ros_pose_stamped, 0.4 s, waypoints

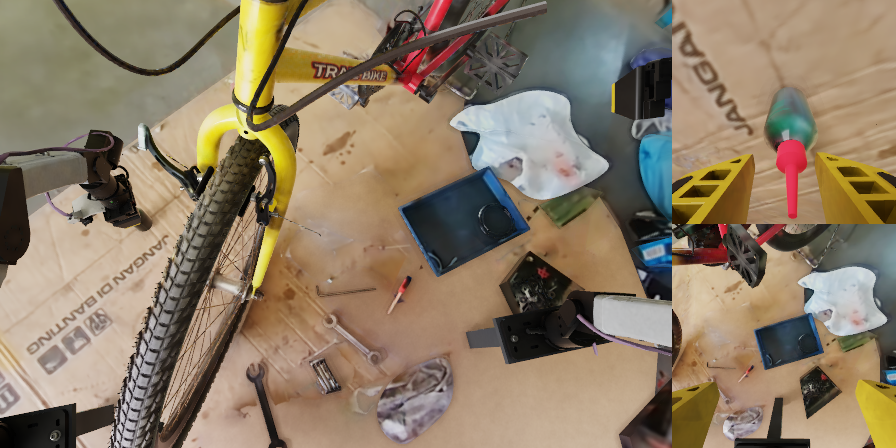R 275 -503 657, 48 0 -88, 1 -100 0, 94. L 452 348 104, -2 0 -100, 97 23 -2, 42. Camera 38 1 1061, 30 -14 -94, -19 -98 9
right_pose: {position: {x: 0.2749, y: -0.5033, z: 0.6571}, orientation: {x: -0.969, y: -0.003, z: -0.247, w: 0.002}}
right_gripper: {position: 0.0944}
left_pose: {position: {x: 0.4522, y: 0.3482, z: 0.1039}, orientation: {x: -0.622, y: -0.783, z: 0.008, w: 0.009}}
left_gripper: {position: 0.0415}

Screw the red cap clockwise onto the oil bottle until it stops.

right_pose: {position: {x: 0.2749, y: -0.5032, z: 0.6572}, orientation: {x: -0.969, y: -0.003, z: -0.248, w: 0.002}}
left_pose: {position: {x: 0.4546, y: 0.3498, z: 0.0999}, orientation: {x: -0.624, y: -0.782, z: 0.011, w: 0.006}}
left_gripper: {position: 0.0421}
